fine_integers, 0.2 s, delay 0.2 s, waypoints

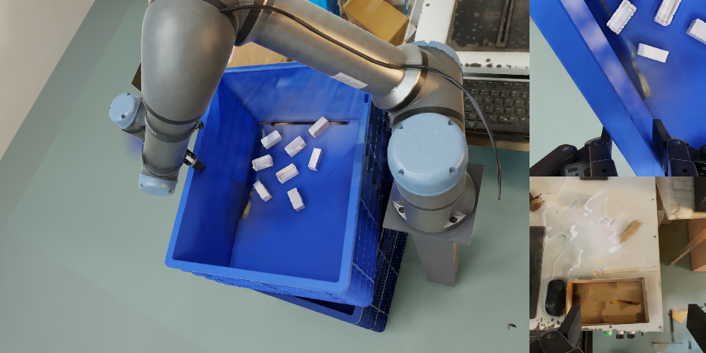R 377 -303 417, 46 1 -89, 2 -100 0, 87. L 1 879 -62, 0 0 -100, -38 -93 0, 37. Camera -282 156 864, 26 46 -85, 30 -87 -38
37661,-30278,41702,-30483,-262,-7509,8743,73,87948,-6157,30803,-6072,3,3689

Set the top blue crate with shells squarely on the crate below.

37662,-30277,41705,-30482,-262,-7510,8744,2220,86409,-5946,30512,-7612,-31,12
